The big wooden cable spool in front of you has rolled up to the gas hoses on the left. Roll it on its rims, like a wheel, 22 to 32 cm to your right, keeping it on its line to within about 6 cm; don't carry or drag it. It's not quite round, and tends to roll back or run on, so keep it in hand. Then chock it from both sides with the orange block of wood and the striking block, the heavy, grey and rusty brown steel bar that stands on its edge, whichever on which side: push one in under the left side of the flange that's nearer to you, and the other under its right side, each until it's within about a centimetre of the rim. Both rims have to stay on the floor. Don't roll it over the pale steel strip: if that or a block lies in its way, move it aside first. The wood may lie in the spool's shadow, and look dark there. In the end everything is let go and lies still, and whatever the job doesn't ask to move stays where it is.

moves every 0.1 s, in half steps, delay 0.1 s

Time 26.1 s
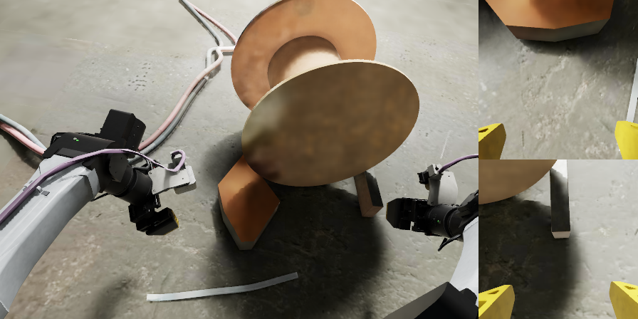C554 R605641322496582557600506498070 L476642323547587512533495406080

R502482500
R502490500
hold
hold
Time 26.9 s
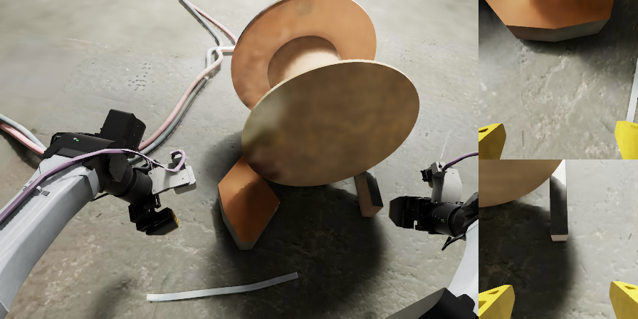C554 R605638322498581559600504499070 L476642323547587512533495406080

hold
hold
hold
hold
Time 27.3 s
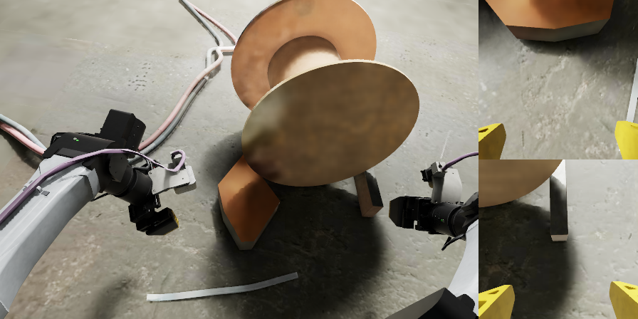C554 R605638322498581559600504499070 L476642323547587512533495406080

hold
hold
hold
hold
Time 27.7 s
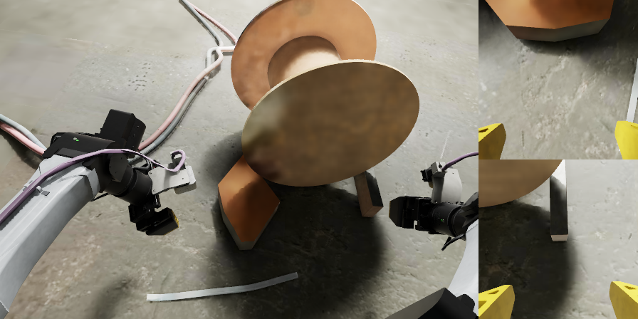C554 R605638322498581559600504499070 L476642323547587512533495406080

done
